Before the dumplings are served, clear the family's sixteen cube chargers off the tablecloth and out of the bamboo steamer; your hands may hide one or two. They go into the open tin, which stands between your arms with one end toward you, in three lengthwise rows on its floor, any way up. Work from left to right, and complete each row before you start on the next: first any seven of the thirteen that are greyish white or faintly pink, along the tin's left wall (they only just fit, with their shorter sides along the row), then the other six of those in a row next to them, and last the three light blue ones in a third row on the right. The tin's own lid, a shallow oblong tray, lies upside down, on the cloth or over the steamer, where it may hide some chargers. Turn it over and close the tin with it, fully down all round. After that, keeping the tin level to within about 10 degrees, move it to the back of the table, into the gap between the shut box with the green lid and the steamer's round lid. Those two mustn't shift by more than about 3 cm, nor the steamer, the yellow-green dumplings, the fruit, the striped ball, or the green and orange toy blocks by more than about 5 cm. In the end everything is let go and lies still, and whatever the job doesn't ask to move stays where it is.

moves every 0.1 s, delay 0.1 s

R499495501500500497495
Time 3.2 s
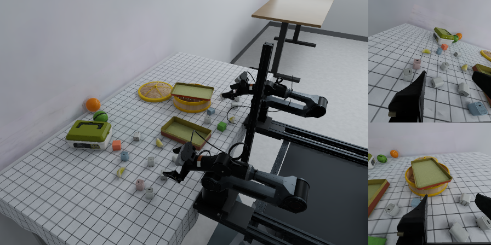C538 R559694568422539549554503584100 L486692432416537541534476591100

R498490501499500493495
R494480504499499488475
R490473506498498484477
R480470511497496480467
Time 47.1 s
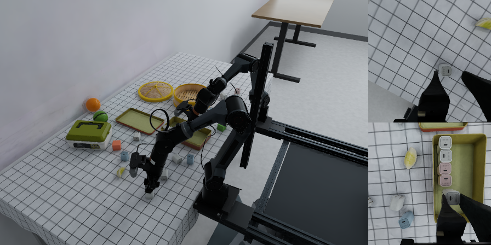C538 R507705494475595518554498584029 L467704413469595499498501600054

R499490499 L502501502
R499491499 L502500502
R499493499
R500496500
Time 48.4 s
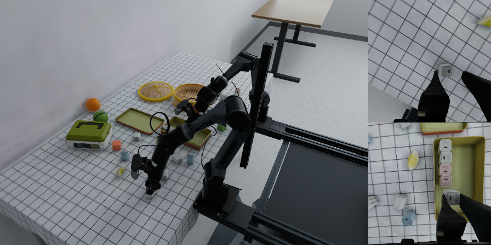C538 R506704493472595516554502584029 L468708413469595500497499600054

R500526498502499500490 L498522500
R497522499 L498514501499500500489
R495518500 L499509501499500500489
R495512500 L500505500499500499468
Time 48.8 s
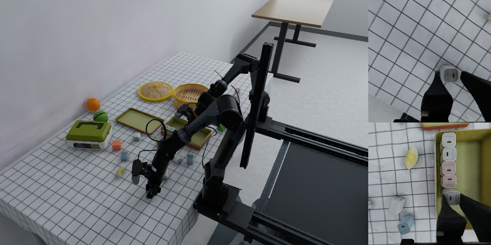C538 R506710493471594516554502584029 L467713413468595499495499600046

R496509501 L500504500499501499474
R497506501 L501504500499501499486
R497504500 L501504500499501498488
R497504501 L501504500499501498488
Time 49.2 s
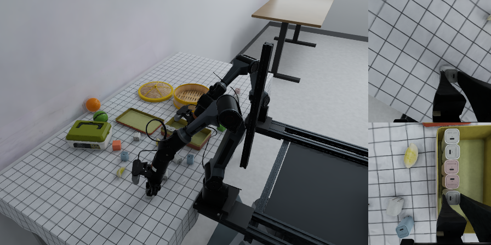C538 R506711493471594517553501585029 L467713413467595499495500600029

R497504501 L501503500500501499488
R497504501 L501503500
R497503501 L501503500
R498502501 L501503500
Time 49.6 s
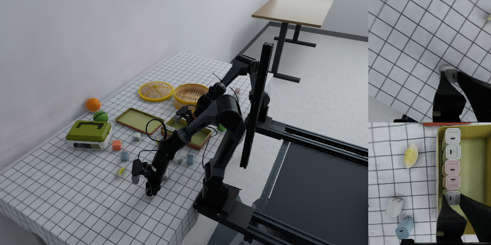C538 R505712493472594517553501585029 L467713413467594499496500600029

L501502500
L502502500
L502502500
L502503500
L501503500
L501502500
L501502500
R500500500500500501514 L501491500
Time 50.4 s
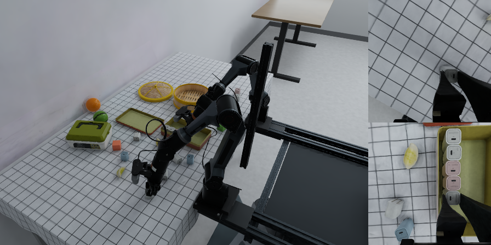C538 R505712493472594517553501585029 L467713413467594499496500600029

R500500500500500501507 L501480500
R501495500 L502466500
R502490500 L499451500
R502475501 L497452504500500502490
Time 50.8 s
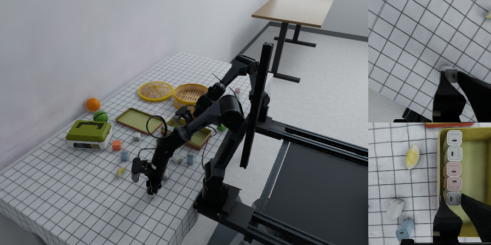C538 R504712493471594517552501585036 L468709413471596499497501600029

R502460500 L497460507501501501490
R503456503 L497470519501504500490
R504459505500502499500 L497475531501506500490
R503471519500505498500 L498476546501509500490
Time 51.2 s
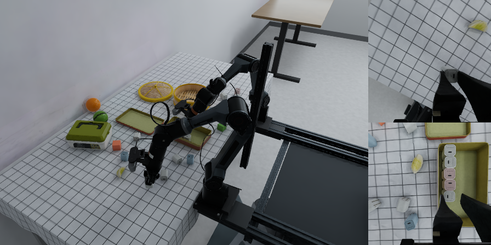C538 R503702493469594517552502585036 L467699417472596500500500600029

R502479533500509498500 L500476555500510500490
R502482551499514498508 L506477565500512499490
R503482563499517498508 L512478571499513499490
R509481575500520498511 L522482576499514500490
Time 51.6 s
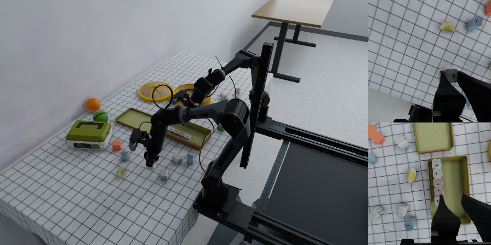C538 R502695503471594520561502579041 L468693436474596504514500599029

R514481582500522498507 L530485578499514500490
R524481587499524497508 L541490576500514501490
R530482590499526497505 L548494574501514502490
R542485589498528498500 L556498567501513503490
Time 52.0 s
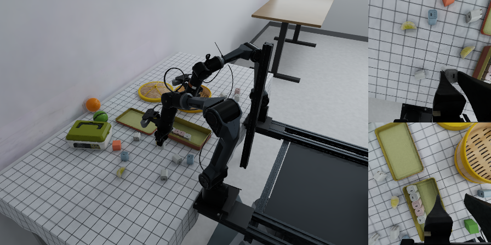C538 R504688531478594526579502561053 L478691463476597507533502594029

R550487587498528498500 L560501562502512503490
R560493581498529498500 L560506551503510503490
R566496575498530498500 L558510543504509503490
R573502564498531498500 L549514533504507503490
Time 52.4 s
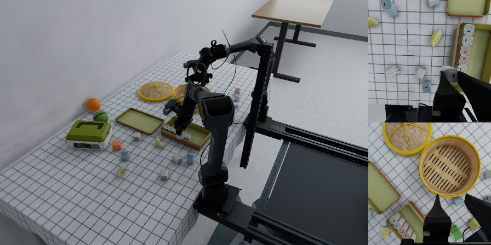C538 R519684561487594531595502533054 L499695482475596510548503588029

R576506556498531498500 L541516527505506503490
R578511543498530498500 L524513516504503502490
R578515534497530499500 L511510508503501502490
R574518522497528500500 L502503503
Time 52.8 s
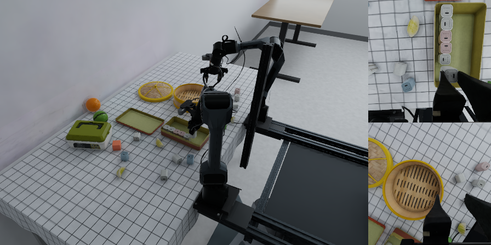C538 R543686581501595532600500499054 L512702490474595514554502584029

R570520515498527500500 L500498502
R561521507499524501500 L499495502
R554522502499523502500 L499495501
R545526499499519502500 L499495501
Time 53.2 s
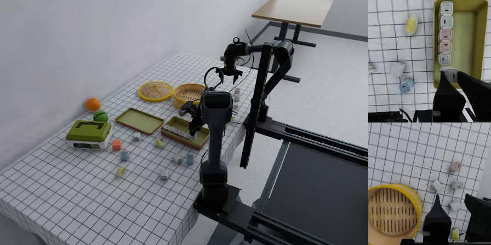C538 R566692586511595529595498470054 L512703490473595515554502584029

R539529497499517502500 L499495501
R527529496500512501500 L499495501
R518526496500508501500 L500496501
R509517498500505501500 L500496501
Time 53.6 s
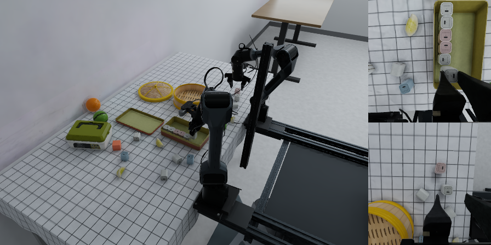C538 R578701586515595526589499454054 L512703490473595515554502584029

R505510499 L500496500
R502505499 L500497500
R502504498 L500498500
R503503498
